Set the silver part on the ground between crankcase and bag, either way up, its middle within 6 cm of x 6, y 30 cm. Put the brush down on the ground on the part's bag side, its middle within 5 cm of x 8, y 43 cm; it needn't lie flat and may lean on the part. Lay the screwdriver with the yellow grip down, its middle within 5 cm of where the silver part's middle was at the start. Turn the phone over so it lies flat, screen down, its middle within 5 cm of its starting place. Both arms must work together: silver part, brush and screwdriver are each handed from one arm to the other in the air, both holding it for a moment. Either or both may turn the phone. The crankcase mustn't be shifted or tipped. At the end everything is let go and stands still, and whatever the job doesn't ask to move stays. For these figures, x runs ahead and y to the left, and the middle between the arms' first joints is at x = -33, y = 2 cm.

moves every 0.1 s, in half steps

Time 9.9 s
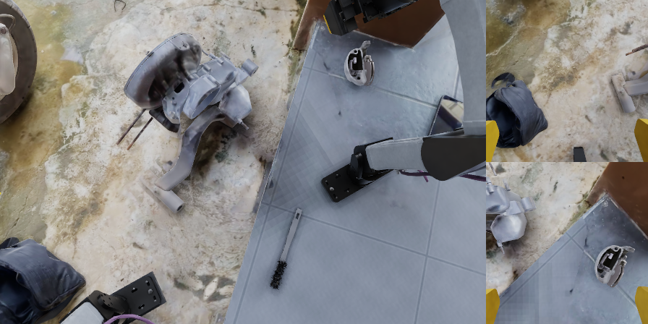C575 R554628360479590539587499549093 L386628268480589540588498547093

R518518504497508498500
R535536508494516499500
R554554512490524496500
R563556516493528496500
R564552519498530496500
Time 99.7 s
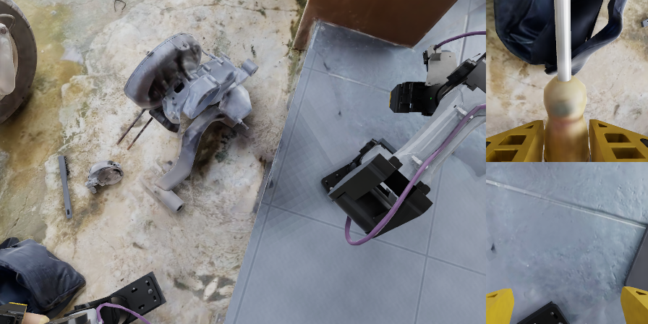C575 R598665332505592540600496498072 L380685213485596522523481596028

R461488480493490500500 L521438568521510511490
R457492478493490500500 L521432568520512513490
R450494478492486502500 L523420580522516518490
R460496477492490502500 L515426566520514517490
R461500476491490504500 L519424564522514518490
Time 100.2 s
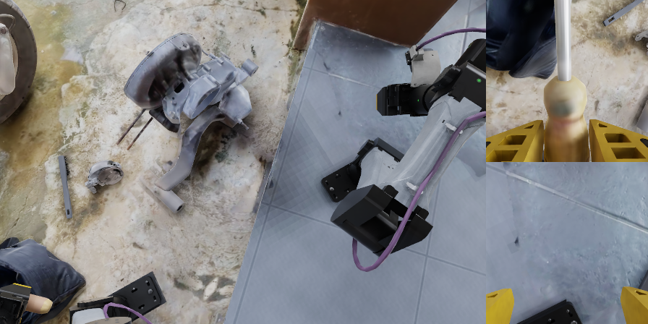C575 R590664332500591541600496508072 L384679222482594530532477592028

R458504473491488504500 L524420564523516519490
R450504474492484505500 L529412575526520523490
R447508472491482506500 L535406576528522527490
R446512469490482508500 L538408575529524525490
R446514469490482508500 L539412569528522522490
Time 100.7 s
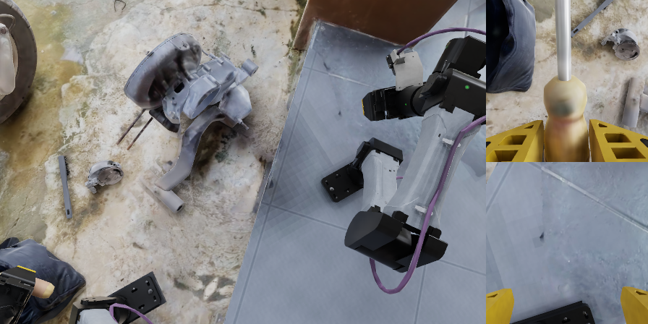C575 R581664330492591541597498523072 L390668233476588541548474584028

R445512468492480509500 L545412568531524522490
R442512468494478510500 L547410567534526521490
R450512471494482510500 L545416561532524520490
R446512469493478512500 L548412559534528521490
R445510468494476513500 L553410559537530521490
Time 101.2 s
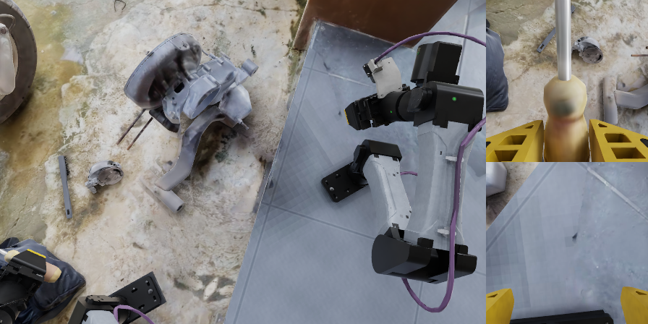C575 R570665327479590538591503541072 L398658243476580555564470571028

R453510470494480513500 L546418550533526518490
R449510468496478514500 L553414552536530518490
R445510468498474515500 L557412552538534519490
R455506474498478511500 L548418544536528518490
R453502478500476514500 L550414545539532520490
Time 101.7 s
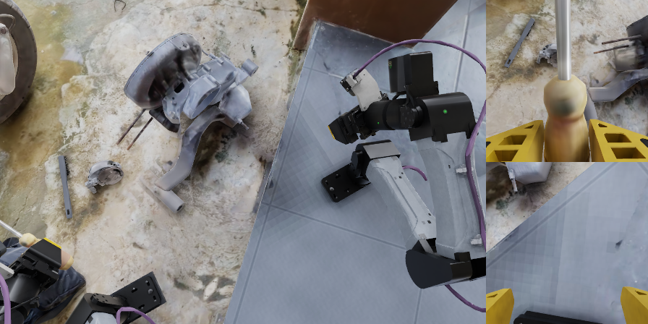C575 R559668321465589530580512559072 L408651250484571568577466554028

R446500480504474517500 L553410547542536519490
R435500476508464521500 L563406554547544522490
R429496474511460524500 L568404554551548520490
R429490477514464527500 L569408552552548518490
R428486476515464528500 L570416551550548515490
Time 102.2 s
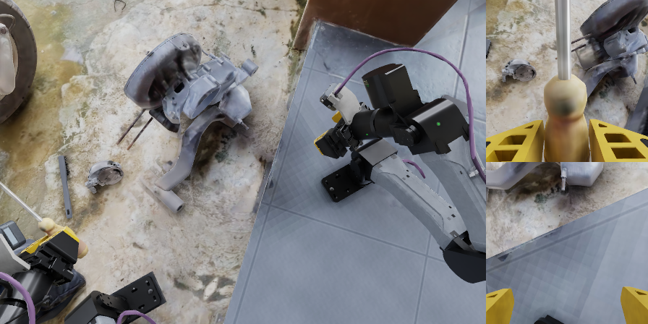C575 R547669314448583519558518580072 L420644257502560580589463526028

R429480474518466532500 L575424547549550512490
R430476475518468535500 L574432544550550507490
R431468478519470538500 L574436539551550506490
R431462478521472539500 L577434539551552506490
R431448478522472544500 L582430535552554504490
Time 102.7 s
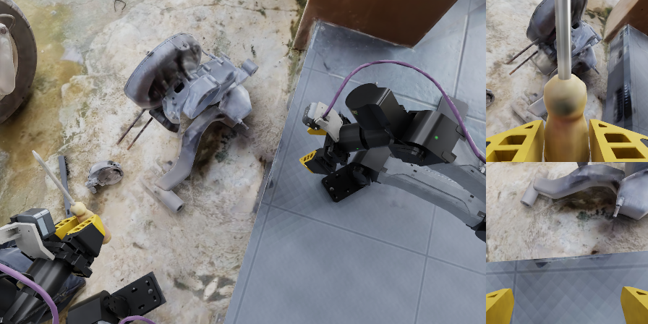C575 R535668304430571505527521594072 L434642264528548583592462491028

R432438476522474547500 L583428533553554502490
R433428479520480550500 L585430530552552500490
R435420476519480552500 L586432528550552499490
R435414471518480554500 L586432525550550496490
R436408470516482557500 L583432526548548495490
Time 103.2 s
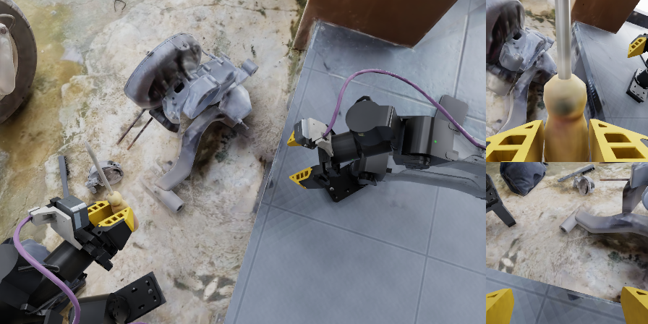C575 R524659292414550487496517598072 L452641269557534575581464455028

R452424486514492546500 L559434518543534496490
R454420483510494549500 L560432514544534494490
R454412476509494550500 L564432511545536493490
R460420477507494545500 L559438508540532492490
R462412474504494550500 L562440506539534491490
